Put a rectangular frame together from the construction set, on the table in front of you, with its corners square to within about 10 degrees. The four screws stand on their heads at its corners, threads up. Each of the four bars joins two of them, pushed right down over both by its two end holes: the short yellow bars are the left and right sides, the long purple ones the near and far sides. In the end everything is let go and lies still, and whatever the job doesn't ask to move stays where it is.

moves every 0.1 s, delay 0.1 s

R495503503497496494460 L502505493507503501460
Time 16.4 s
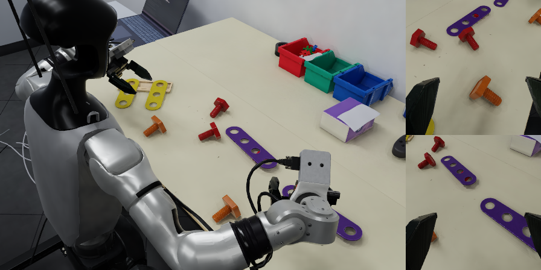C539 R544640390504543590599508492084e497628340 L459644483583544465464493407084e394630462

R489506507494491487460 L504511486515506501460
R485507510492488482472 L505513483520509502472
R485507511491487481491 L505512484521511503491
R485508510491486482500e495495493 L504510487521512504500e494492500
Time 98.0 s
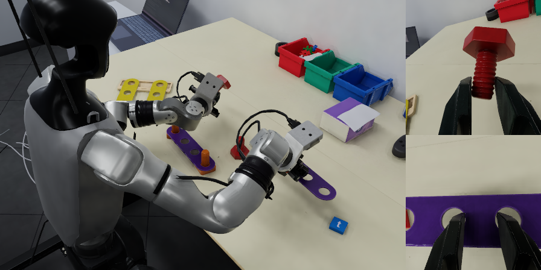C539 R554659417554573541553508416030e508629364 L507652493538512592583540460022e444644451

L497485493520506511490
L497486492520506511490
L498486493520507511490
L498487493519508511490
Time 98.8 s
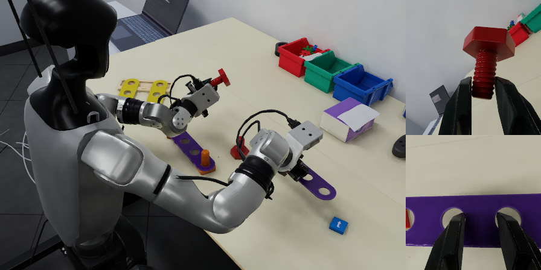C539 R554659417554573541553508416030e508629364 L506642487558482579559577474022e436642459

L499493493517511511490
L499492493517512510490
L500491493517512510490
L500492493517512509490
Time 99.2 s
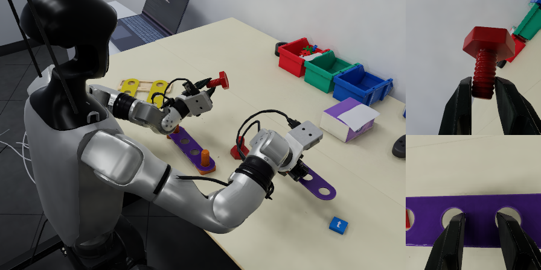C539 R554659417554573541553508416030e508629364 L505641485570477567546587482022e432639463

L500492494517513509490
L500493495516513509490
L501494494516513509490
L501495494516513509490
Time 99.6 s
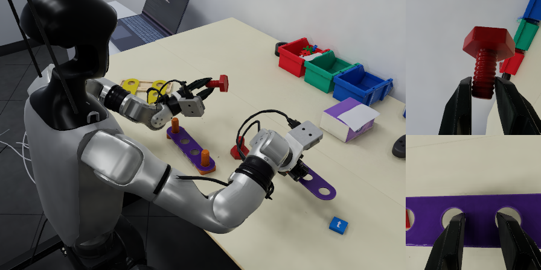C539 R554659417554573541553508416030e508629364 L505640482583475550533594493022e427633468

L500496496517514509490
L500496497517514509490
L500497497516514508490
L500498498516513508490
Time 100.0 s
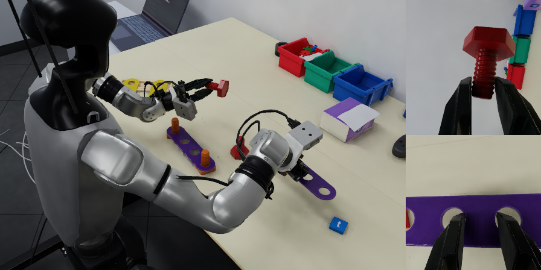C539 R554659417554573541553508416030e508629364 L505639479593478529521597506022e424626471

L500499500517513509490
L500499501517513509490
L500500503517513509490
L500501503517513508490
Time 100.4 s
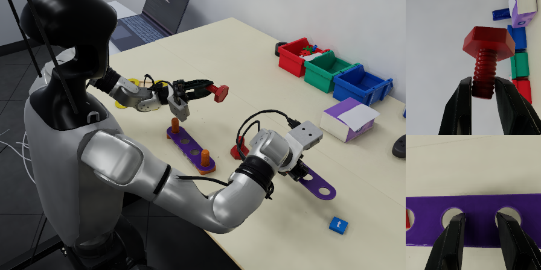C539 R554659417554573541553508416030e508629364 L505640476599485507513597521022e422620473

L500501505518512508490
L499501506518512508490
L499501507518511508490
L499502508518511508490
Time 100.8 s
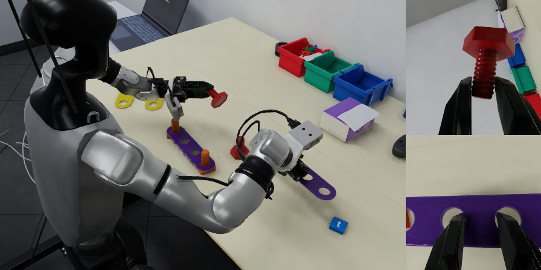C539 R554659417554573541553508416030e508629364 L505641474599496486509592538022e422616474

L499502509519510507490
L499501510519510507490
L500502510519510506490
L500502510519510506490
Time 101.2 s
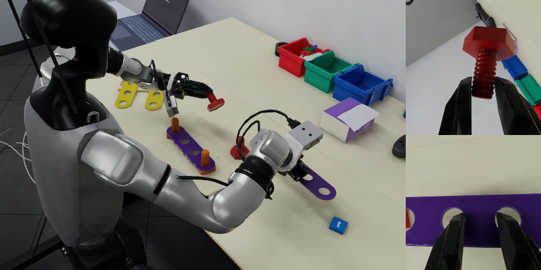C539 R554659417554573541553508416030e508629364 L505644474595511470508583555022e425613474

L500502511519509506490
L500501512519509506490
L500502513520508506490
L500502514520508506490
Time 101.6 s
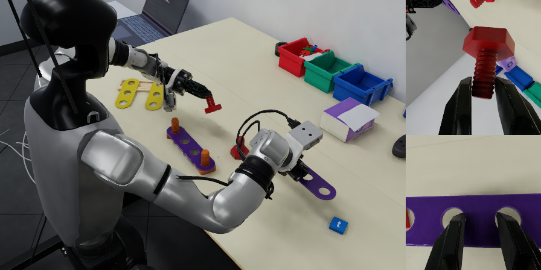C539 R554659417554573541553508416030e508629364 L504647474588527460511570571022e429610474

L500502514521507505490
L500501514521507504490
L500502515521506504490
L501502515522506504490
